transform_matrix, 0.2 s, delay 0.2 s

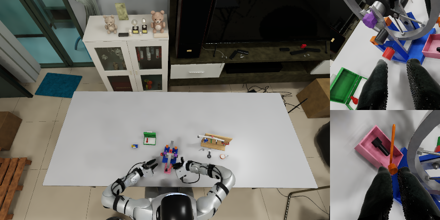R 241 -24 52, 15 76 -64, 78 31 55, 9. L 260 96 91, 57 -78 -24, -72 -34 -60, 21. Camera 28 42 1169, 49 -1 -87, -1 -100 0
right matrix: -0.609 0.779 0.148 0.241 0.578 0.309 0.756 -0.024 0.543 0.546 -0.638 0.052; gripper: 0.009
left matrix: -0.389 -0.722 0.573 0.260 -0.516 -0.344 -0.784 0.096 0.763 -0.600 -0.239 0.091; gripper: 0.021

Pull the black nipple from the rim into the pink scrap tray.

right matrix: -0.631 0.758 0.166 0.245 0.554 0.291 0.780 -0.011 0.543 0.584 -0.604 0.043; gripper: 0.000
left matrix: -0.389 -0.722 0.573 0.260 -0.516 -0.345 -0.784 0.096 0.763 -0.600 -0.238 0.091; gripper: 0.020
